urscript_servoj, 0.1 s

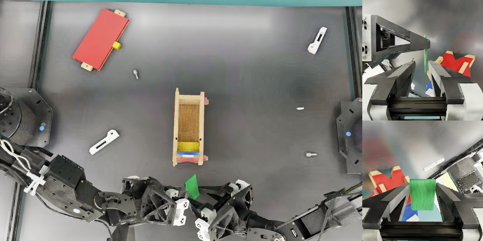R joints 38 20 24 -78 46 -24, -163 -11 80, 31 75 -59, -59 64 50, 34. L joints -32 8 23 48 37 40, -159 27 125, 13 -65 -75, 31 74 -59, 18. Camera -173 14 812, 25 2 -97, 3 -100 -1
servoj([0.6549, 0.3407, 0.4165, -1.3578, 0.8046, -0.4113]) # right
rq_move(110) # right
servoj([-0.5576, 0.1321, 0.4044, 0.8462, 0.6419, 0.6978]) # left
rq_move(180) # left

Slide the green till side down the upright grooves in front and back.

servoj([0.6560, 0.3368, 0.4117, -1.3535, 0.8079, -0.4147]) # right
rq_move(255) # right
servoj([-0.5590, 0.1388, 0.4072, 0.8454, 0.6425, 0.6953]) # left
rq_move(175) # left
